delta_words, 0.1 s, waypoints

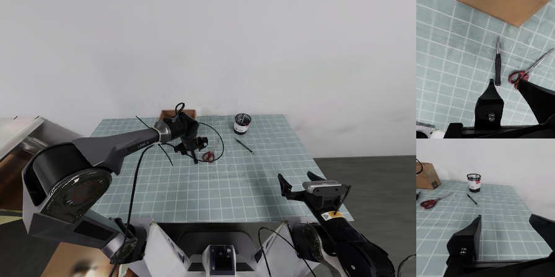R 316 438 157, -2 37 93, 100 -8 5, 100. L -80 483 298, -3 99 17, 94 -3 34, 51. Camera 564, -1 79 61, 100 2 0

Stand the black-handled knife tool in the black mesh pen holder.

R right 0 tipaway 0 open 1 L right 3 down 6 near 12 ccw 1 tipleft 1 close 1
